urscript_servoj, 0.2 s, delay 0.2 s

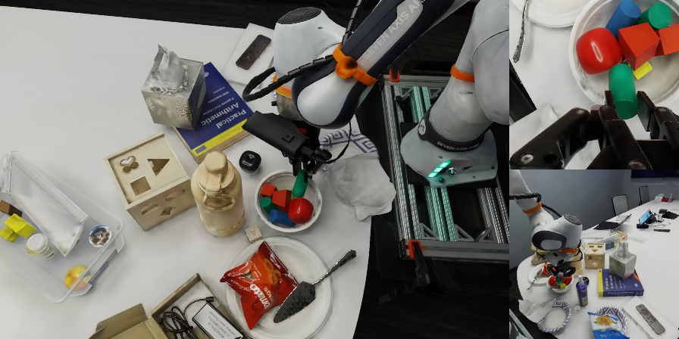R joints -7 -8 18 -163 43 145 105, 314 105 110, -12 34 -93, 70 -64 -32, 29. Camera 398 478 848, 2 -45 -89, -100 -5 0
servoj([-0.1237, -0.1422, 0.3107, -2.8436, 0.7584, 2.5225, 1.8318])
rq_move(173)

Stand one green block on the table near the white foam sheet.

servoj([-0.1552, -0.3225, 0.3049, -2.8729, 0.6705, 2.3878, 1.9284])
rq_move(255)
